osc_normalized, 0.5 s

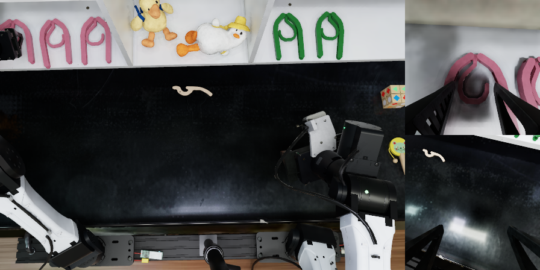R 215 -245 154, 49 16 -86, 30 -95 -1, 92. L 521 461 114, 68 -1 -73, 2 -100 3, 57. Camera 67 -9 891, 24 -2 -97, -2 -100 1

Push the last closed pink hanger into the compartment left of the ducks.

[0.000, 0.000, 0.000, 0.000, 0.000, 0.000, -1.00, -0.004, -0.015, 0.071, -0.003, -0.188, 0.000, -0.21]
